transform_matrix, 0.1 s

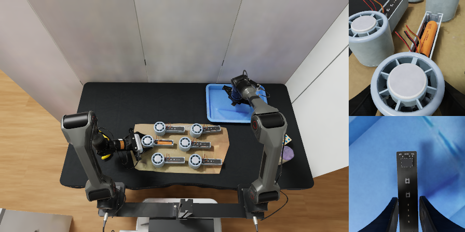R 474 -284 72, 18 -19 -96, -64 -77 3, 20. L 250 166 29, 30 -80 -53, -94 -33 -4, 59. Camera -110 30 1013, 46 1 -89, 2 -100 0
right matrix: 0.745 -0.641 0.183 0.474 -0.612 -0.767 -0.193 -0.284 0.264 0.032 -0.964 0.072; gripper: 0.020
left matrix: 0.137 -0.945 0.298 0.250 -0.509 -0.325 -0.797 0.166 0.850 -0.042 -0.526 0.029; gripper: 0.059

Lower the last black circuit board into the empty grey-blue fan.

right matrix: 0.865 -0.459 0.204 0.457 -0.434 -0.887 -0.154 -0.249 0.252 0.044 -0.967 0.095; gripper: 0.014
left gripper: 0.018
